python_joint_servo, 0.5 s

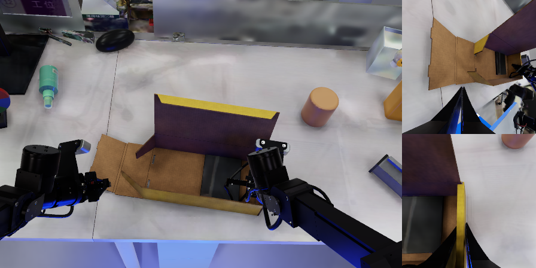R joints 24 96 52 -15 16 25, 368 -183 37, 54 -4 -84, -8 -100 0, 8. L joints -9 80 35 -3 26 -24, 319 172 63, 48 -54 -69, -8 -81 58, 0. Camera -4 -1 857, 51 -3 -86, 6 -100 7
right.servo_j([0.421, 1.682, 0.915, -0.258, 0.276, 0.432])
right.gripper.move(0.008)
left.servo_j([-0.164, 1.400, 0.614, -0.052, 0.461, -0.419])
left.gripper.move(0.000)

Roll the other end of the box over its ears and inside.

right.servo_j([0.418, 1.685, 0.913, -0.260, 0.268, 0.431])
right.gripper.move(0.000)
left.servo_j([-0.326, 1.533, 0.708, 0.051, 0.344, -0.570])
